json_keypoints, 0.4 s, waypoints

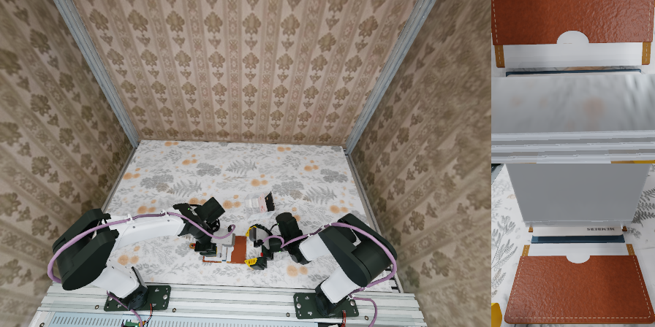R 168 -51 26, 0 90 -43, 100 0 0, 92. L 171 72 33, 0 -29 -96, -100 2 0, 42. Camera -116 -40 837, 65 1 -76, 3 -100 1
{"right": {"points": [167.7, -159.0, 78.3, 111.5, -50.7, 26.4, 223.8, -51.0, 25.9]}, "left": {"points": [171.5, 106.1, 147.6, 140.0, 72.3, 32.6, 201.8, 71.3, 32.6]}}

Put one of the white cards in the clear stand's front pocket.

{"right": {"points": [169.1, -156.0, 76.4, 113.1, -47.5, 24.6, 226.3, -48.0, 24.9]}, "left": {"points": [169.4, 109.1, 129.7, 138.2, 75.4, 14.7, 199.2, 74.4, 14.7]}}
